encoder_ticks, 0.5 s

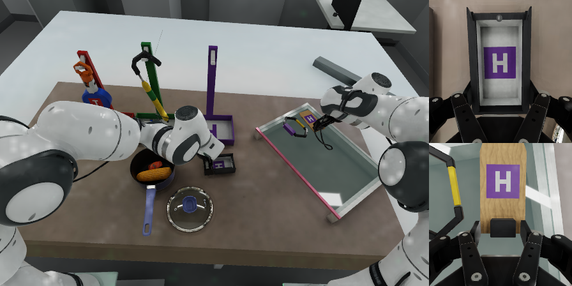R joints -3 21 -7 -109 16 143 -47, 671 -500 80, 23 10 -97, 44 -90 1, 56. L joints -24 21 -20 -121 -5 152 47, 471 -14 22, 4 -26 -97, -99 -15 0, 75. Camera 5 0 851, 57 -2 -82, 4 -100 5
2008,2286,1965,802,2235,3670,1513,56,1774,2284,1825,677,1991,3783,2586,75

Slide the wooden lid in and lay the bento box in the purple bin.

2000,2289,1972,811,2246,3666,1508,56,1773,2283,1825,674,1991,3783,2583,35
